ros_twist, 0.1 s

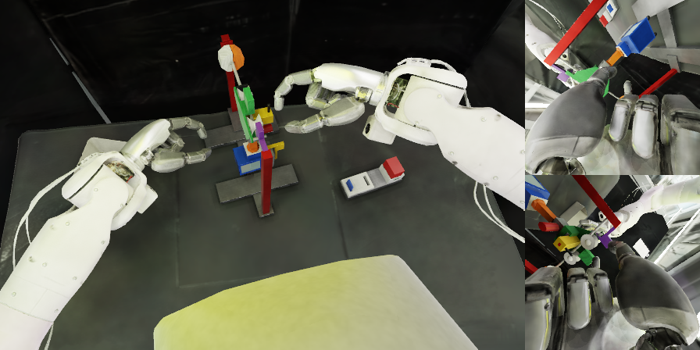R 490 -64 317, -19 83 -52, -98 -22 0, 32, tips -51 -75 199, -47 -114 198, -27 -77 97, -7 -79 92, 11 -86 82. L 534 90 194, 6 -83 -56, 99 13 -9, 29, tips -49 74 196, -48 111 194, -27 78 98, -6 80 93, 13 86 84. Camera 171 32 800, 41 -7 -91, -17 -99 0

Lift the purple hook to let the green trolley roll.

right_twist: {linear: {x: -0.006, y: 0.014, z: 0.005}, angular: {x: 0.04, y: 0.04, z: 0.04}}
right_gripper: {position: 0.034}
right_thumb: {thumb_x: 0.000, thumb_y: 0.000, thumb_z: 0.000}
right_index: {index_x: 0.000, index_y: 0.000, index_z: 0.000}
right_middle: {middle_x: 0.000, middle_y: 0.000, middle_z: 0.000}
right_ring: {ring_x: 0.000, ring_y: 0.000, ring_z: 0.000}
right_little: {little_x: 0.000, little_y: 0.000, little_z: 0.000}
left_twist: {linear: {x: 0.000, y: 0.000, z: 0.000}, angular: {x: 0.00, y: 0.00, z: 0.00}}
left_gripper: {position: 0.030}
left_thumb: {thumb_x: 0.000, thumb_y: 0.000, thumb_z: 0.000}
left_index: {index_x: 0.000, index_y: 0.000, index_z: 0.000}
left_middle: {middle_x: 0.000, middle_y: 0.000, middle_z: 0.000}
left_ring: {ring_x: 0.000, ring_y: 0.000, ring_z: 0.000}
left_little: {little_x: 0.000, little_y: 0.000, little_z: 0.000}
